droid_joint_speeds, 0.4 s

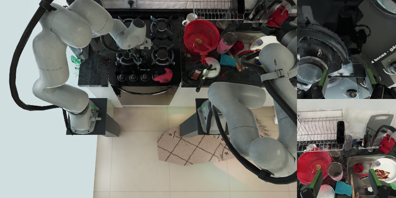R joints -7 -70 -42 -173 -11 158 -32, 352 -612 439, 84 0 -55, 0 -100 -1, 90. L joints -20 27 -20 -131 18 145 -7, 358 94 44, -13 12 -98, -71 -71 1, 75. Camera -249 9 1227, 27 -1 -96, 0 -100 1

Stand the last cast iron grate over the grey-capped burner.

[0.00, 0.00, 0.00, 0.00, 0.00, 0.00, 0.00, 0.00, 0.00, 0.00, 0.00, -0.01, 0.00, 0.02, 0.00, 0.00]
